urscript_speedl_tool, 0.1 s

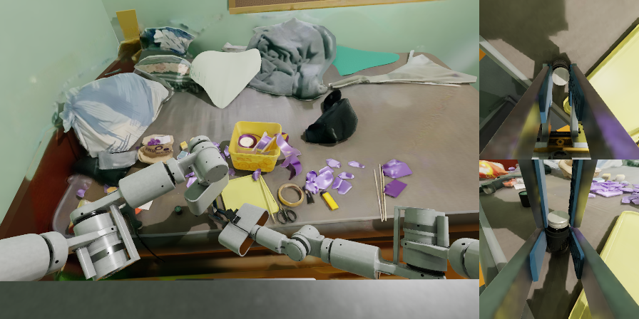R -103 745 378, -76 37 54, 58 0 82, 23. L -107 715 382, -1 100 0, 57 0 82, 18. Base. Camera 765, -2 76 65, 100 2 0

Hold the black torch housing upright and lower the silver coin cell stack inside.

speedl(in_tool([0.000, 0.000, 0.000, 0.00, 0.00, 0.00]), a=5) # right
rq_move(203) # right
speedl(in_tool([0.000, 0.000, 0.000, 0.00, 0.00, 0.00]), a=5) # left
rq_move(218) # left
set_base([0.000, 0.000, 0.00])
